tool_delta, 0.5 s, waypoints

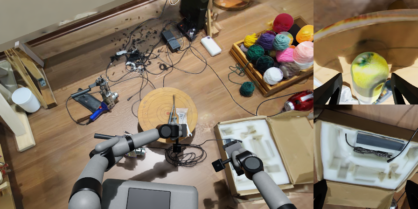R 365 999 211, 23 97 8, -38 1 93, 89. L 116 1158 400, 0 94 35, -100 0 0, 56. Camera 1324, 1 90 43, 100 -1 0

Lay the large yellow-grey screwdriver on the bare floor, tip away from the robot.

R500500500 L501500501500500500457
